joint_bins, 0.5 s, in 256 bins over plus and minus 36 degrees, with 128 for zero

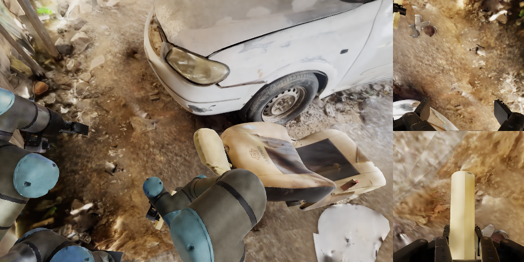R joints 135 -58 119 -152 -93 65, 284 119 116, 4 -2 -100, 33 94 0, 34. L joints 73 -127 113 -103 -82 -14, 372 395 605, 47 2 -88, 0 100 2, 88. Camera -51 -57 1171, 63 4 -78, 7 -100 0

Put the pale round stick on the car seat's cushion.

117 56 169 159 128 130 1 128 128 128 128 128 128 255
